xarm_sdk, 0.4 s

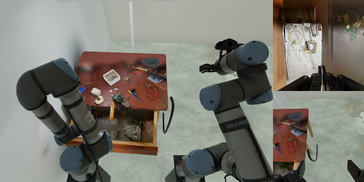R 374 -368 439, 50 0 -87, -2 -100 -2, 88. L 299 353 -112, 3 2 -100, -5 -100 -2, 5. Camera -171 -31 1068, 56 3 -83, 3 -100 -2
right.set_servo_cartesian([374.1, -368.1, 438.7, -178.8, -29.9, -2.0])
right.set_gripper_position(850)
left.set_servo_cartesian([298.5, 353.1, -112.4, -178.6, -1.4, -2.6])
left.set_gripper_position(45)

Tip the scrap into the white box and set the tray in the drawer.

left.set_servo_cartesian([288.6, 354.4, -148.3, -178.6, -2.0, -2.2])
left.set_gripper_position(0)
